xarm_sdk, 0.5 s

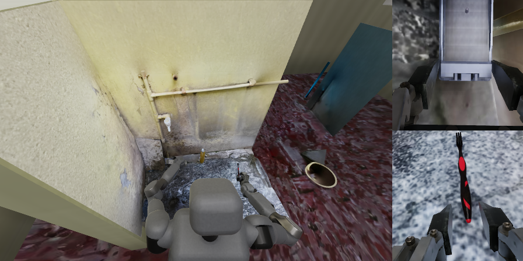R 560 -382 33, 74 -9 -67, -13 -99 0, 32. L 716 291 39, 52 38 -77, 84 -9 53, 56. Camera -127 62 1368, 70 -2 -72, -1 -100 1
right.set_servo_cartesian([559.6, -382.0, 33.0, -179.7, -47.9, -7.5])
right.set_gripper_position(305)
left.set_servo_cartesian([715.8, 291.5, 39.3, 145.2, -21.2, 98.2])
left.set_gripper_position(540)

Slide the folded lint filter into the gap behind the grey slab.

right.set_servo_cartesian([584.0, -387.6, 9.2, -179.9, -47.9, -7.4])
right.set_gripper_position(308)
left.set_servo_cartesian([720.0, 338.4, 34.2, 145.9, -20.6, 101.9])
left.set_gripper_position(150)
